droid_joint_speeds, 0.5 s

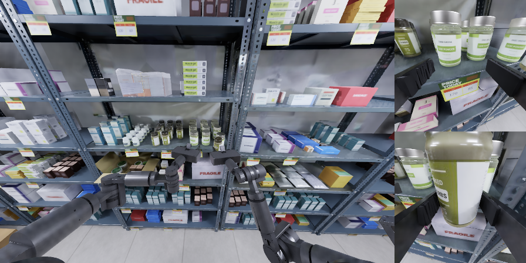R joints 128 -96 -99 -99 -22 62 8, 694 -143 46, 97 16 -18, 17 -99 0, 55. L joints 22 80 -2 -85 10 75 -84, 717 29 45, 93 -31 -17, -32 -95 1, 80. Torso joints 204. Base. Camera 52 0 496, 89 0 -45, 0 -100 0

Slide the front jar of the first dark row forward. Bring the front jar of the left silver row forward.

[0.05, -0.05, -0.04, 0.13, -0.01, -0.06, 0.04, 0.50, 0.04, -0.08, -0.06, -0.11, 0.03, 0.10, 0.05, 0.22, 0.000, 0.000, 0.000, 0.000]
